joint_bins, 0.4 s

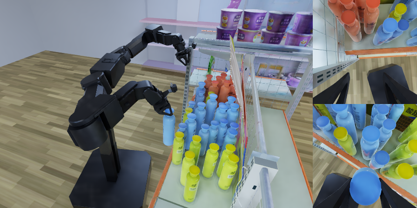R joints -109 71 96 -139 -99 -50 56, 475 -248 244, 59 20 -78, 32 -95 0, 44. L joints 117 -56 -99 115 104 41 -69, 560 238 300, 46 -14 -88, -29 -96 0, 54. Torso joints 40. Base. Camera 499 -961 770, -10 82 -56, 99 12 0

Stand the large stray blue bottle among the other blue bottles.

131 98 121 128 118 108 119 0 128 128 128 128 128 128 128 143 128 128 128 128
